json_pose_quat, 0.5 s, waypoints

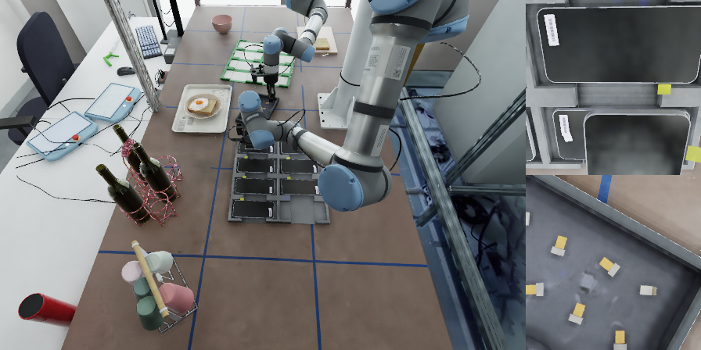R 378 -52 35, 0 0 -100, 19 -98 0, 22. L 443 276 86, -1 -34 -94, 100 -1 0, 76. Camera 369 1127 995, 3 -58 -82, -100 -4 -1
{"right": {"position": [0.378, -0.052, 0.035], "rotation": [0.002, 0.996, 0.094, -0.002], "gripper": 0.022}, "left": {"position": [0.443, 0.276, 0.086], "rotation": [0.121, 0.699, 0.693, -0.125], "gripper": 0.076}}

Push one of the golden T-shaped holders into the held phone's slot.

{"right": {"position": [0.378, -0.050, 0.019], "rotation": [0.001, 0.996, 0.094, -0.001]}, "left": {"position": [0.443, 0.277, 0.086], "gripper": 0.036}}
